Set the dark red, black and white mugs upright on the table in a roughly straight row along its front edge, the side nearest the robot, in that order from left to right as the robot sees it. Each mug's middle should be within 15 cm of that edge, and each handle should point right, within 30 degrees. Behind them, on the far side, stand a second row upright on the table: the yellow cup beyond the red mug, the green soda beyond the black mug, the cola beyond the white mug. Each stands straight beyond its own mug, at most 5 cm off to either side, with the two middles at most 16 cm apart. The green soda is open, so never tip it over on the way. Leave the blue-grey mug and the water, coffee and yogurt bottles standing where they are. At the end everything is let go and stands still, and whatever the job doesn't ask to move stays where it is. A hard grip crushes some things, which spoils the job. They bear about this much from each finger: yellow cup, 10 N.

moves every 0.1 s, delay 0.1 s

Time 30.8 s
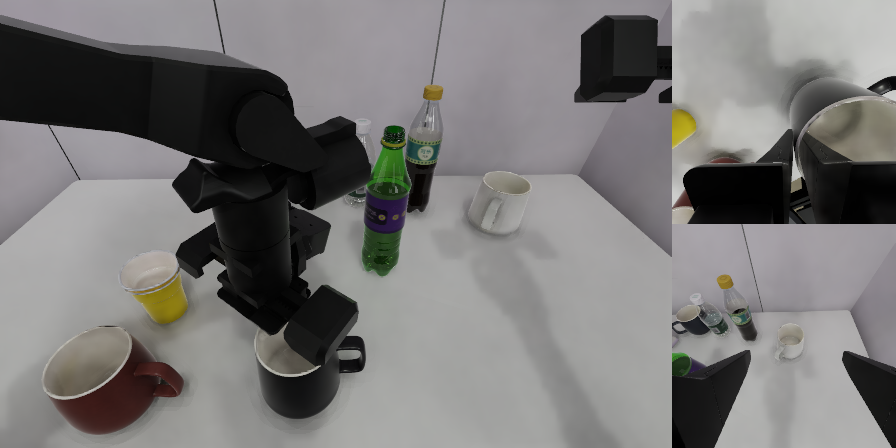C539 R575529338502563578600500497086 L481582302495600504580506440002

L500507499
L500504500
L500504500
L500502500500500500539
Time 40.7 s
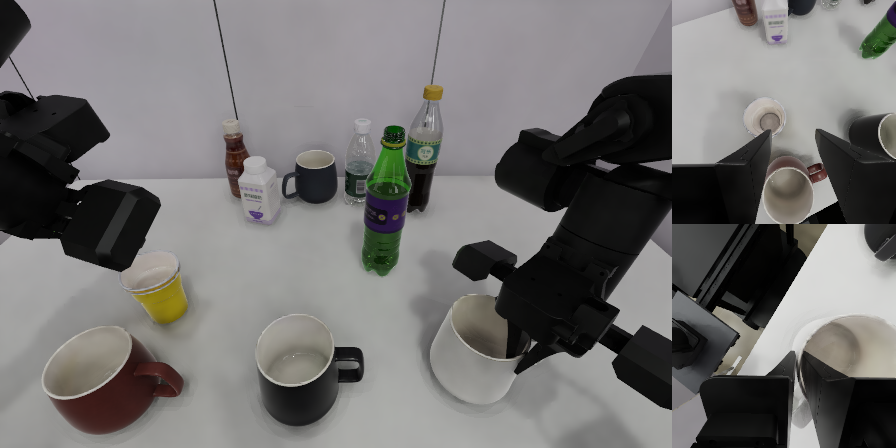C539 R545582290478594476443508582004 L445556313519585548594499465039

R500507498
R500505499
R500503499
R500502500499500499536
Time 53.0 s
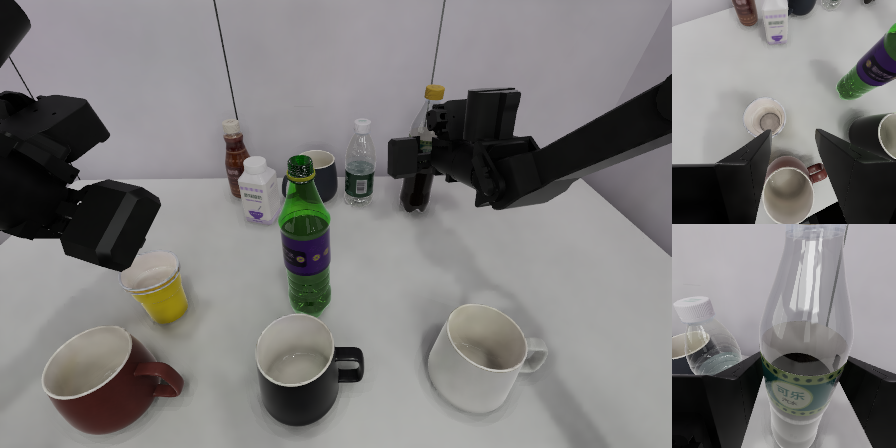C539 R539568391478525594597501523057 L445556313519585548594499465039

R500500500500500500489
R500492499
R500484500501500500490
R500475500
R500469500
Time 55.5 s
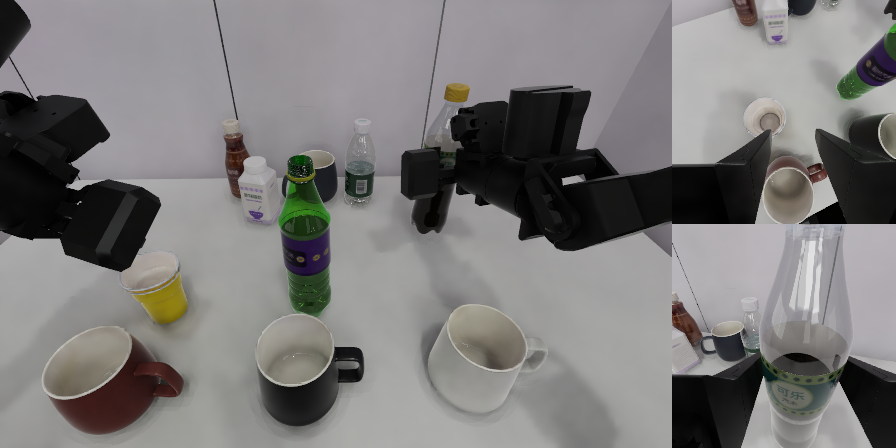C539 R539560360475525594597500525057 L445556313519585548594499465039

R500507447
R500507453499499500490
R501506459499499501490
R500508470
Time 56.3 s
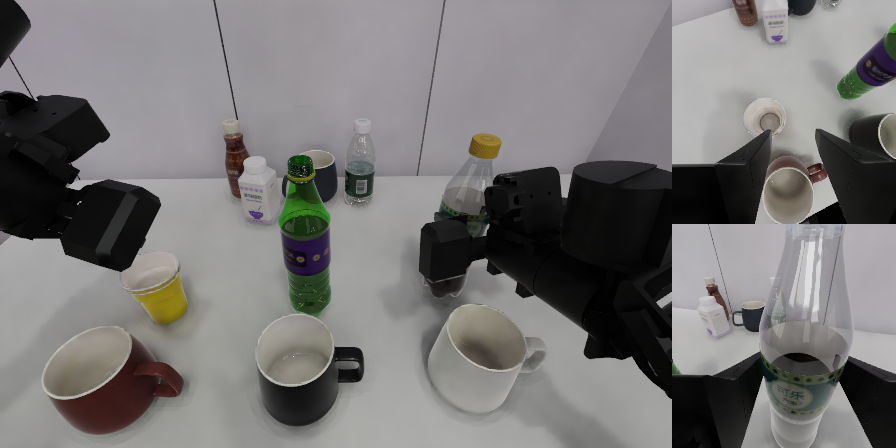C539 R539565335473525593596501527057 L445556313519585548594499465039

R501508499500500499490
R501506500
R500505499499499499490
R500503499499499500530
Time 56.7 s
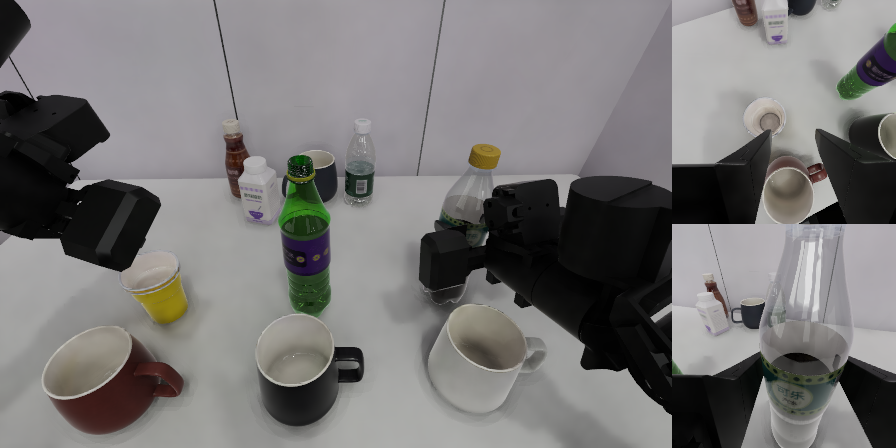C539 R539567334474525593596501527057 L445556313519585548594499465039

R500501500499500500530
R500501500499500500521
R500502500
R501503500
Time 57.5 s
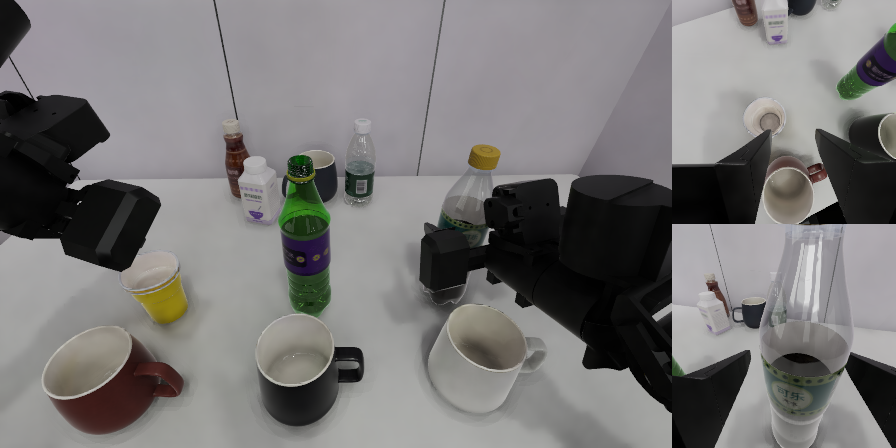C539 R539567334473526593596501528086 L445556313519585548594499465039

hold
R503498490
R506495479
R507493477499500499500
R506493481497500499500
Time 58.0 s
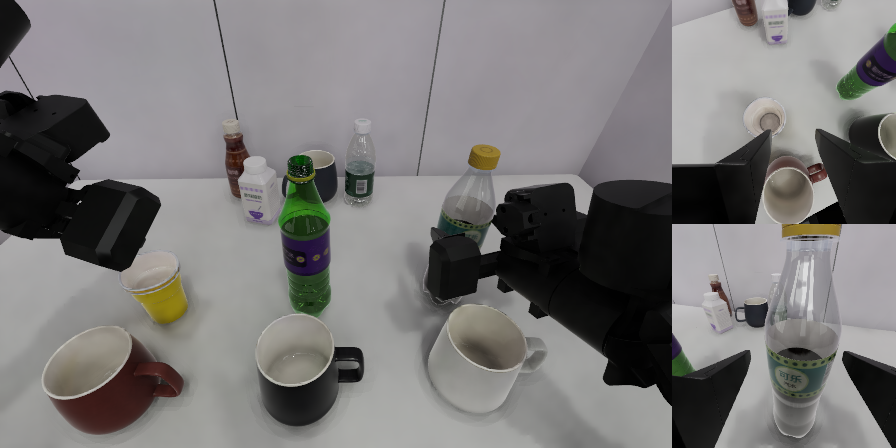C539 R541565328472526592596500528086 L445556313519585549594499465039

R506487481494501498500
R507482479491501498500
R507481480490500497500
R507482482490500497500
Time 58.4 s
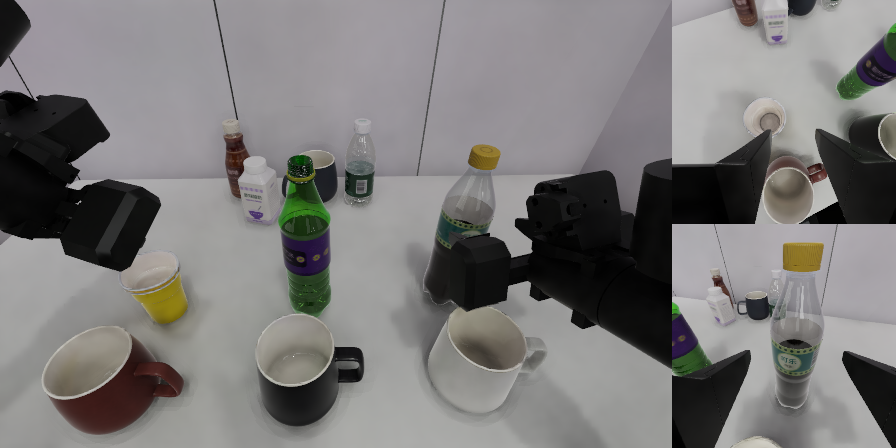C539 R544560321475537589596501527086 L445556313519585549594499465039

R503489490494500498500
R501496497
hold
hold
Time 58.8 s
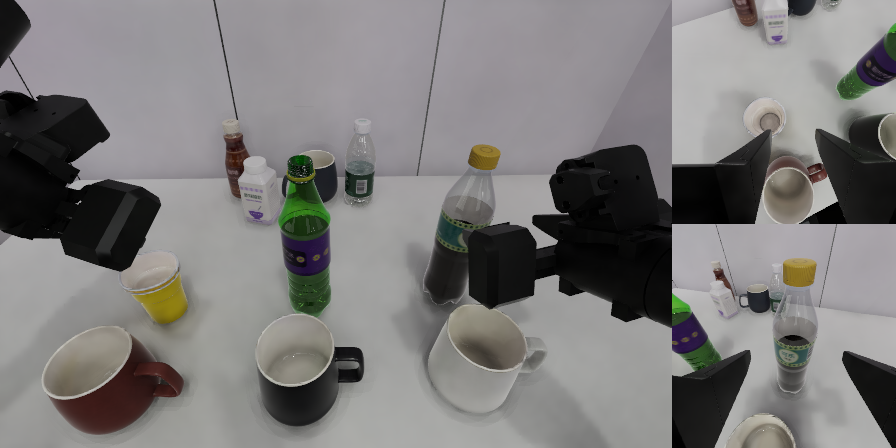C539 R544557318475542587596501528086 L445556313519585548594499465039

hold
hold
hold
hold
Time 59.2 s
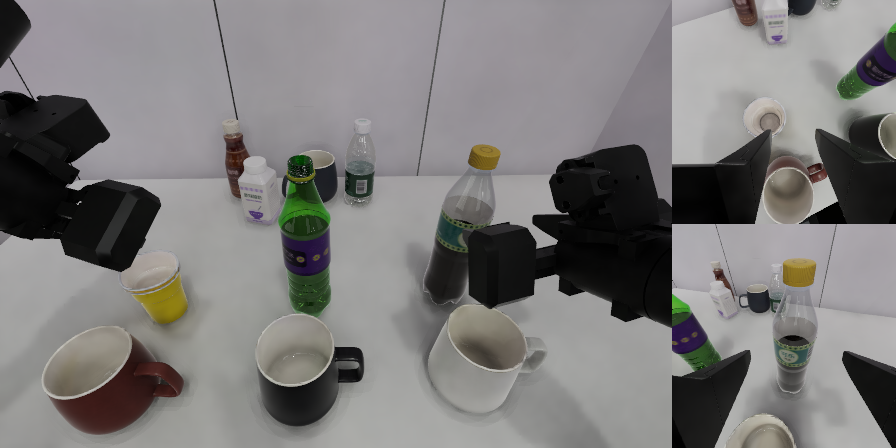C539 R544557318475542587596501528086 L445556313519585548594499465039

hold
hold
hold
hold
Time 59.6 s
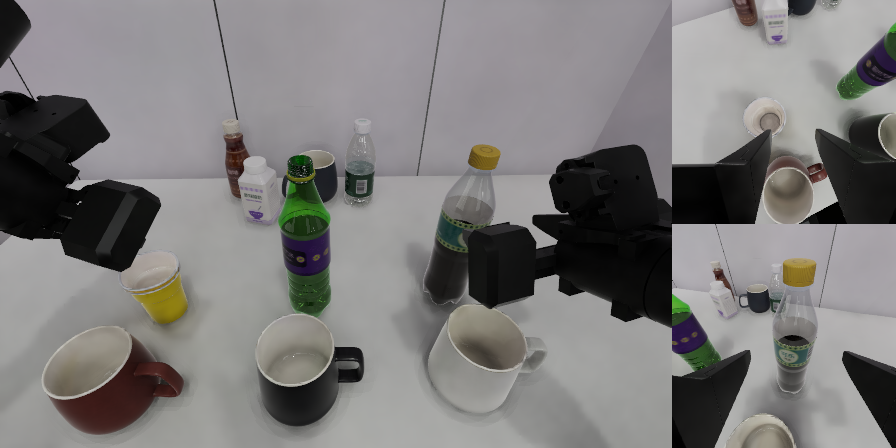C539 R544557318475542587596501528086 L445556313519585548594499465039

hold
hold
hold
hold
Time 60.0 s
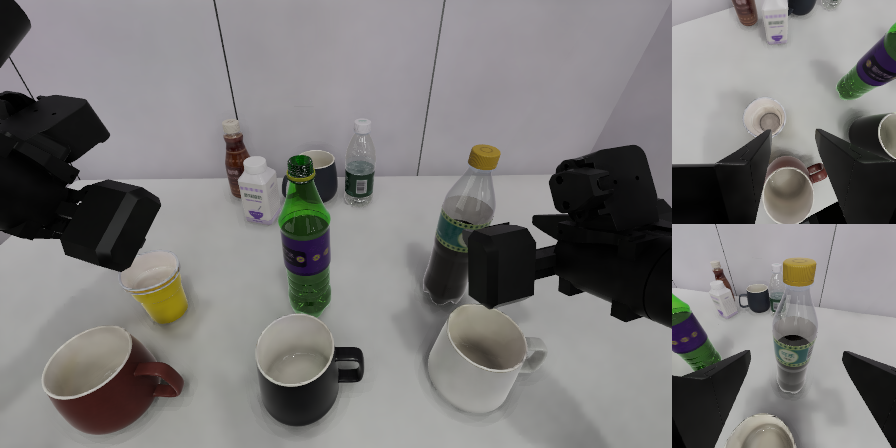C539 R544557318475542587596501528086 L445556313519585548594499465039

done
